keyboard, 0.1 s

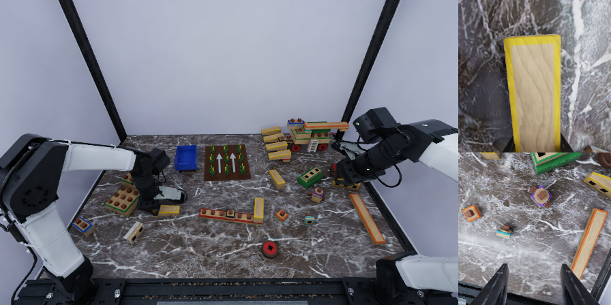R 331 460 420, -11 91 39, 96 0 27, 43. L -271 636 437, -1 100 0, 9 0 -100, 31. Camera 660, -1 65 76, 100 1 0

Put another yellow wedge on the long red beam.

L> d1 r10 q1 x31
